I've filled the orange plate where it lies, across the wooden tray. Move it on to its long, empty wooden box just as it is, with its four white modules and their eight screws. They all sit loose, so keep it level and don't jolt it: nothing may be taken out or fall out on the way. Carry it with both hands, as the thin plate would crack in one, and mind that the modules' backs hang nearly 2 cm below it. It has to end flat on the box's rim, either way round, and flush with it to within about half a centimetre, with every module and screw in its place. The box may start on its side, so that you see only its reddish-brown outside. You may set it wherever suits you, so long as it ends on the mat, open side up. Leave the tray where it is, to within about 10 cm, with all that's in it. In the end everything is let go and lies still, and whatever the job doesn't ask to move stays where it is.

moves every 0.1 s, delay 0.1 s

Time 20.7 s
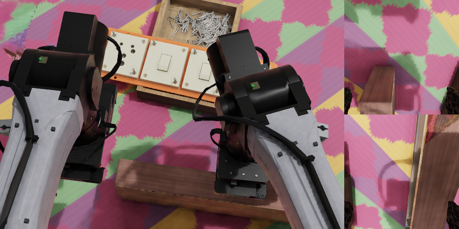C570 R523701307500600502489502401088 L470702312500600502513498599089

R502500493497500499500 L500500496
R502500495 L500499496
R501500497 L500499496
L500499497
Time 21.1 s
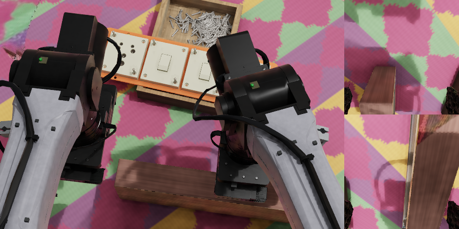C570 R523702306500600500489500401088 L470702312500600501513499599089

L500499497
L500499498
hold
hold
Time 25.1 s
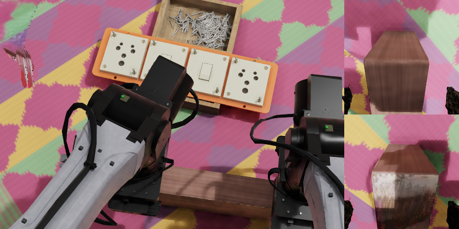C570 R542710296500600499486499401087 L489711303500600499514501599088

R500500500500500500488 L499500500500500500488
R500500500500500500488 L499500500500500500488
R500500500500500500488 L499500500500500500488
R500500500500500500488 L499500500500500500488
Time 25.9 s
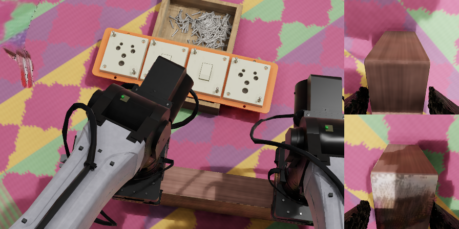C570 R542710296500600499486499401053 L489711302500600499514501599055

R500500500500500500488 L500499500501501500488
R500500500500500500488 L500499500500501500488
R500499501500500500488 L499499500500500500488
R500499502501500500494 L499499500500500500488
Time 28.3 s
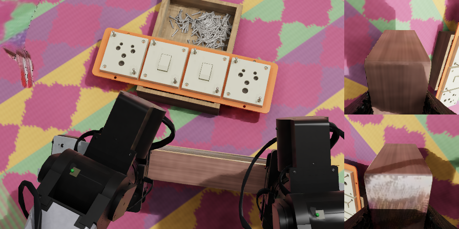C570 R537701300503592539486539409042 L484702307508592539514460591042

R499492531521504498500 L500494534518502496500
R500500500500500500500 L500500500500500500500
R500500500500500500500 L500500500500500500500
R503494497
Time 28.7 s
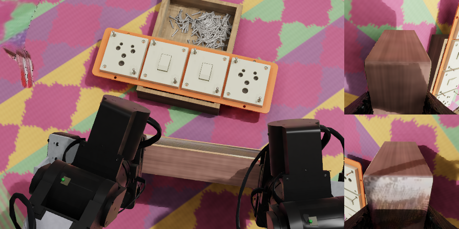C570 R536703302502591542487542410042 L483705309510590543513456589042

R503493500503500499500 L501496506
R503494500 L501496506
R504492504504501498500 L503494509504500499500
R505490508506502498500 L504492512506501499500
R505489512508503498500 L505491516508501498500
R506488516510504497500 L506490521510502498500
R506489520512504497500 L506490525512502498500
R506489523514505496500 L507490528513502497500
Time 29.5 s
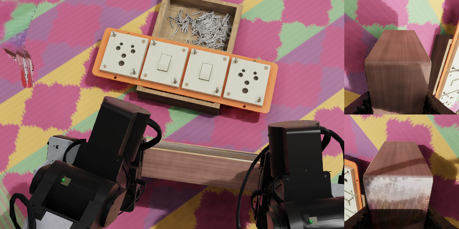C570 R536703301502591542487542410042 L483705309510590542513457589042

R505491524514505496500 L506492529514502498500
R504493523514506497500 L505494530514503498500
R504494523514506497500 L505494530513502499500
R504494523514507497500 L504494530513502499500
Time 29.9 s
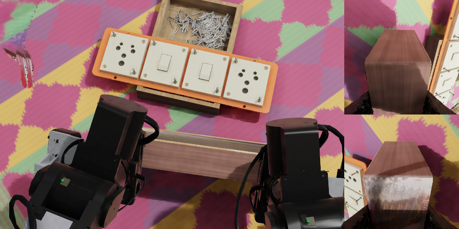C570 R536704305503588547487547413042 L483705312511587548513451586042

R500500500500500500500 L500500500500500500500
R500500500500500500500 L500500500
R500498499
R501496502 L501497503
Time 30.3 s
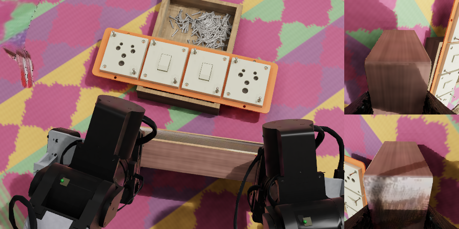C570 R535705305502588547487547412042 L482707312511588547513452587042

R501496503 L501496504
R501495504 L501496505
R501495504 L501496505
R501495504502500499507 L501496505502500499507
R501495504 L501496505
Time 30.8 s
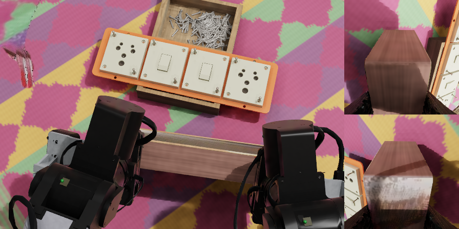C570 R535706304502589546487546412042 L482707312511588547513452587042

R501495504 L502496505
R501495504 L502496505
R501495504 L502496505
R501493509504500499500 L504494509505500499500
R501491513507500499500 L505491514507500498500
R501489516508500499500 L505490517508500497500
R500489519509500499500 L505489519509500497500
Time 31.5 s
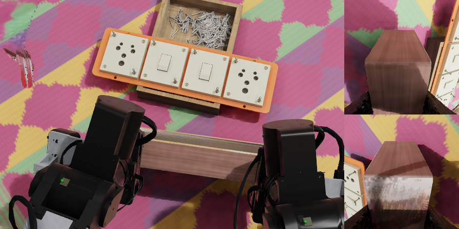C570 R536705305503588548487548413042 L483706313511587548513451586042

R500490519509500500500 L505490519509500497500
R500492518509500500500 L505492519509500497500
R499494518508500500500 L505494518508500498500
R499496517508500500500 L505497517508500498500
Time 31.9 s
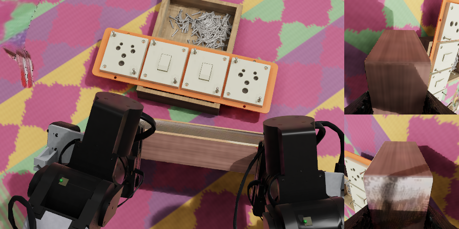C570 R536703308503585552488552416042 L483705316512584552513446584042

R499499516507500500500 L504499516507500498500
R499501516507500500500 L504502516507500498500
R499506513505500500500 L503506513505500498500
R498511509504500500500 L502511509504500499500
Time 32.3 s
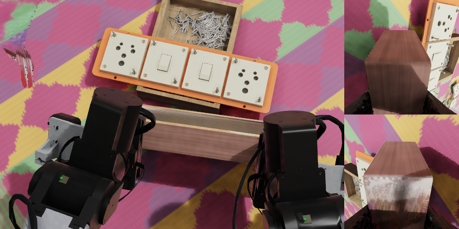C570 R536702312505582557488557419042 L483704320512581557512442580042

R498513505502500501500 L501512505502501499500
R499513503 L500513503501501500500
R500511503501500501500 L500510503
R499509502 L500508503
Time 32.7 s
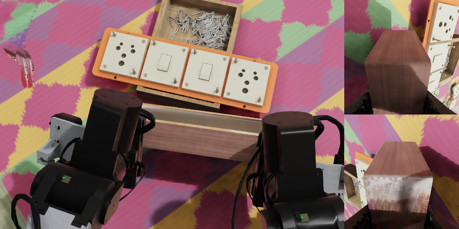C570 R536704312505582557488557419042 L483706320512581557512441580042

R498508502 L500507503
R499507502 L500507502
R499508502 L500507502
R498508502 L500507502
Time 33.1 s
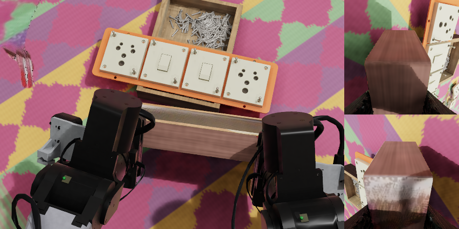C570 R536704312505582557488558419042 L483706320513581558512441580042

R498506501 L500506501
R499503501 L500503501
hold
hold
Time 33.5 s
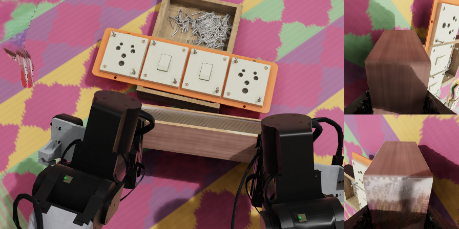C570 R536706312505582558488558419042 L483708321513581558512441580042

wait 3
R500502499499500500500 L500501499
R500503499 L500503499498500500500
R500505499497500500500 L500505499
R499507499496500500500 L500507499496500501500
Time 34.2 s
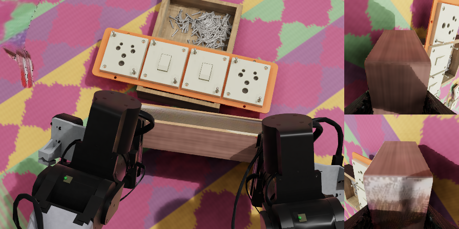C570 R536706313504582557488558419042 L483708321513581558512441580042

R499508499495500500500 L500507499496500501500
R499508498495500501500 L500507498496500501500
R499506498496500501500 L500505498497500501500
R499505498497500501500 L500504498497500501500
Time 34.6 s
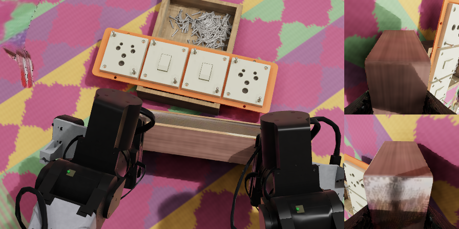C570 R536709312504584554488554417042 L483711320512583554512444582042

R499504499 L500503499
R500504499 L500502499
R500503499
R500503499 L500502499
R500503498
R500503498
R500503498
R500503498
R500502498
R500502498
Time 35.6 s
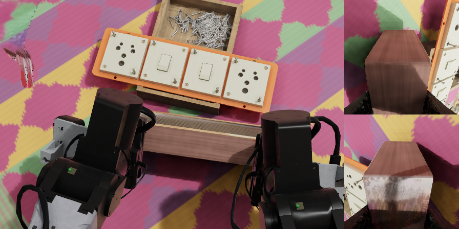C570 R536710312504585553488553416042 L483711320512584554513445583042

R499502498
R499502498
R499502498
R499502498
R499502498
R500501498
R500501499
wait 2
L500501498
R501498501500500500516 L500499501500500500516
R501496503502500499516 L501496505502499499516
R500498502501500499510 L500498504500499499510
R500500501499500500500 L500500503499498499500
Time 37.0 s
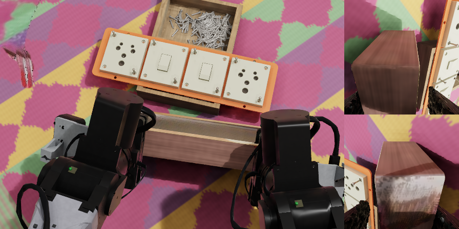C570 R536711312504586552488552415057 L483712320512584553515446583057

R500505499497500500500 L500505500497497499500
R499509496495500501500 L500507497495497499500
R498512494494500501500 L499510495493497499500
R499515492492500502500 L499513492491497499500
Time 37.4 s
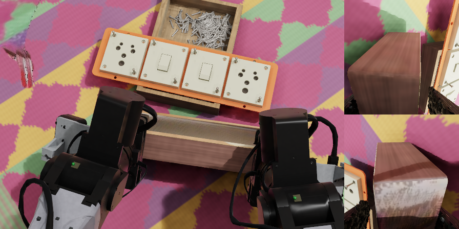C570 R536713312504587548488548413057 L483714320511586550516449584057

R499517490491500502500 L499515491490497499500
R498517490491500502500 L498515489490497499500
R499516489491500502500 L498514488490496499500
R500515488491501502500 L498514486489496500500
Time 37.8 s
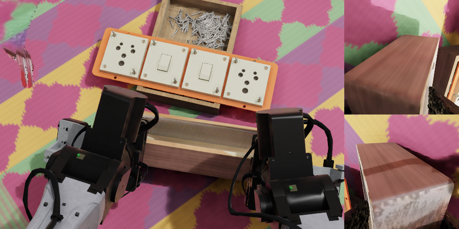C570 R535718310502591541488541409057 L483719319510589544517455588057

R501513488492501501500 L497513485489496500500
R501512487493501501500 L497512483490496500500
R501508484493501501500 L496508480490496500500
R501506480492501501500 L495506476489496500500
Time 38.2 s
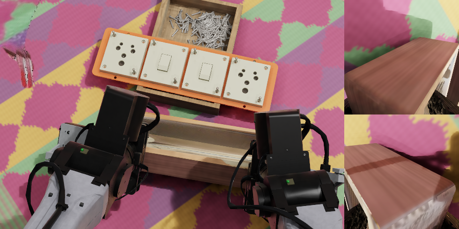C570 R535721308501594535488535407057 L482722317509592538518461590057

R500503478491501501500 L495505473488496500500
R500502477491501501500 L495504472488496500500
R500496478493501500500 L495497473490496500500
R499490480494501500500 L496491475491496499500
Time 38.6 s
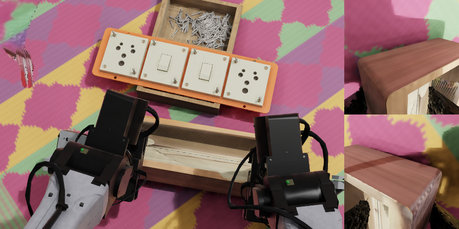C570 R534723303500596528487528405057 L481724312507595531519468593057

R499481484495501500500 L497482478492495499500
R499474487495501501500 L497477481491495499500
R499466492495500501500 L498469485491495499500
R499462493495500501500 L498465487491495500500
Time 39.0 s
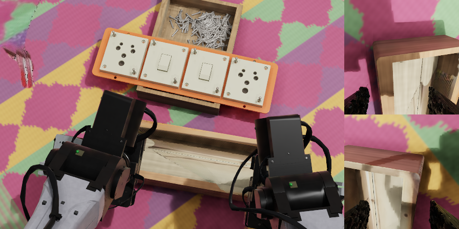C570 R534719300500597525486525404057 L481719310507595529519470593057

R500460494492500501500 L499462487489495500500
R500459494489500502500 L498460487486495501500
R501464495489500502500 L498465488485495501500
R502470494489500501500 L498473486485495501500
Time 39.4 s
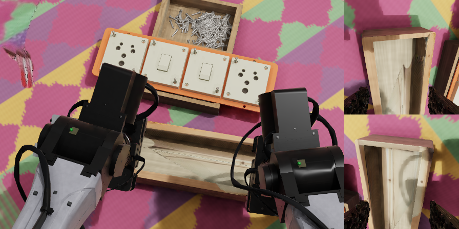C570 R534706303499597522485522404057 L482706313507596528519471594057

R501482489491499501500 L496486481486495501500
R501490488493498500500 L495494480488495501500
R502495487495499500500 L495498481490495501500
R502495490496499500500 L496498484492495500500
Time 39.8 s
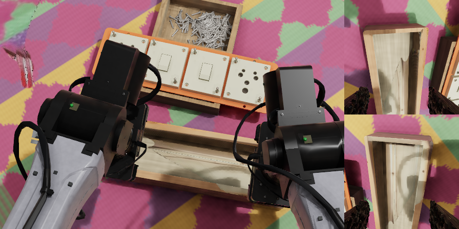C570 R534702303498599517485516403057 L482702313506597521520478596057

R502495492497499500500 L496497486493495500500
R502495492497499500500 L497496487494495500500
R501494494 L497497488494495500500
R501495497 L497498490495496500500
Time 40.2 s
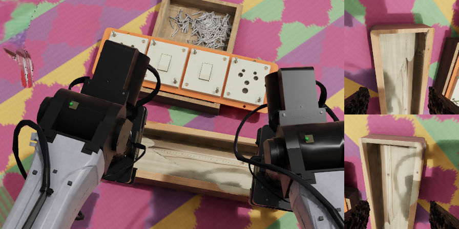C570 R534701302498599515485514402057 L482701312506598519519480596057

R500497498 L498500492496497500500
L499500495498498500500
L499500498
hold
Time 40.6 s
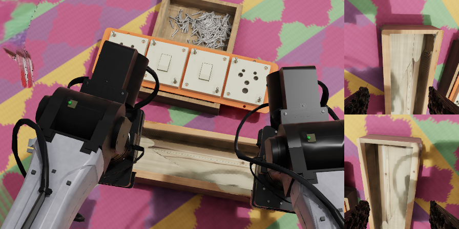C570 R534701301498599513485513402057 L481701309505599516515484597057

hold
hold
R500497505501500500536 L501497506501500500537
R500494510501500500536 L502493511501501500537
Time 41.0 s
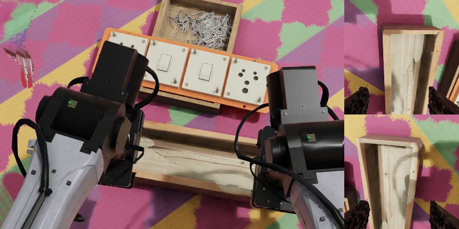C570 R534700301498599513485513402066 L481701309505599515515484598065

R499489520500501500519 L504487524501501500520
R499487528 L505484532
R500492521 L504489524
R500493522 L503491524499503502500
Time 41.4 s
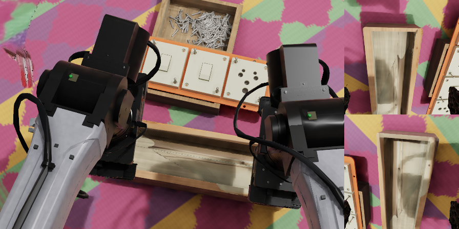C570 R533695309498599516485515402092 L483696319506598518513481597093

R500493524497502500500 L503491526498505502500
R500493527497502500500 L503490530498505502500
R500494531498503500500 L503492533498505502500
R500496531497503500500 L502493533498505503500
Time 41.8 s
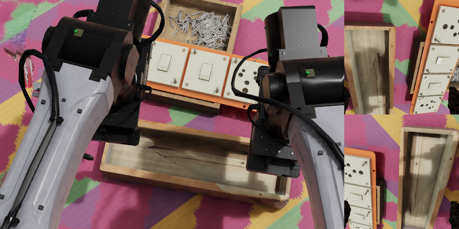C570 R533692317498599515485515402092 L484692328506598518514482597093

R501497529497503500500 L502495530498505502500
R501499532497504500500 L501498533498505503500
R501501533496504500500 L499499534497506503500
R501502531496504500500 L500500533497506503500
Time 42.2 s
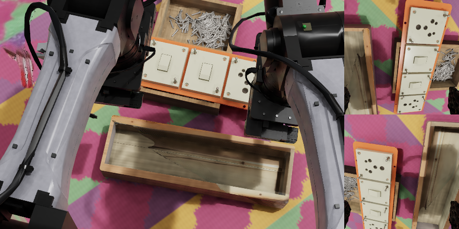C570 R532688329498599515484515402092 L485688341505598518515482597093

R501505533496504501500 L498505534497506503500
R502507534496504501500 L498507533497506503500
R501508532496504501500 L497508531497505503500
R501513534496504500500 L496512532497505503500
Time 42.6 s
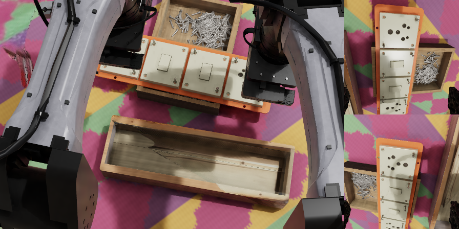C570 R532688340498599515483514403092 L485688353504598518517482597093

R501516535495505500500 L496516532496506503500
R501517534495505500500 L495517531496506503500
R502525532494505500500 L494526528495506503500
R503532528492505500500 L493533523492506504500
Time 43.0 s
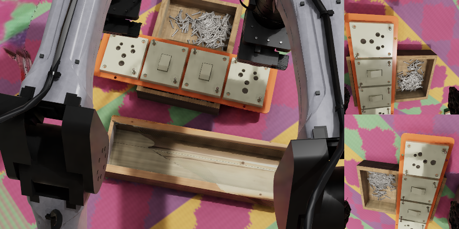C570 R532690353498599515481514403092 L483690365504598518519482597093

R503528518492504500500 L495528514493505503500
R503532506490504500500 L496530504491505503500
R502533494488503500500 L496532493489504503500
R502527493490503500500 L497525494492504503500
